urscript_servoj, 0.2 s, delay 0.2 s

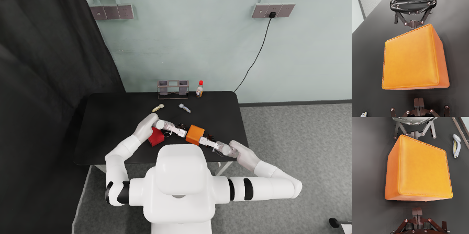R joints 9 70 -47 -114 14 18 8, 389 -208 35, 60 42 -68, 80 -36 48, 0. L joints -46 22 64 -68 10 -8 -50, 456 -68 34, 8 -72 -69, -80 37 -48, 0. Camera -111 23 1227, 50 -2 -87, -3 -100 1
servoj([0.1512, 1.2276, -0.8271, -1.9867, 0.2394, 0.3071, 0.1349]) # right
rq_move(255) # right
servoj([-0.8101, 0.3754, 1.1243, -1.1917, 0.1802, -0.1407, -0.8721]) # left
rq_move(255) # left

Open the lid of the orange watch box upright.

servoj([0.0328, 1.2878, -0.8677, -2.0795, 0.0841, 0.2697, -0.1311]) # right
servoj([-0.7169, 0.5069, 1.1051, -1.3396, 0.2569, -0.2799, -0.6788]) # left
